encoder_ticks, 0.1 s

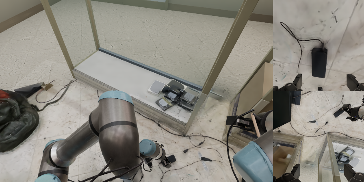R joints 46 -128 110 -95 -71 -41, 368 -335 629, 49 -3 -87, 0 100 -3, 88. L joints 28 -44 128 -202 -86 -14, 395 -141 83, 29 -38 -88, 74 67 -5, 88. Camera 18 -74 1088, 63 21 -75, 32 -95 0
2570,594,3295,968,1238,1583,88,2366,1543,3510,-249,1072,1887,88

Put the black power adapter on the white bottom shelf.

2570,594,3295,968,1238,1583,88,2352,1569,3515,-280,1073,1886,88
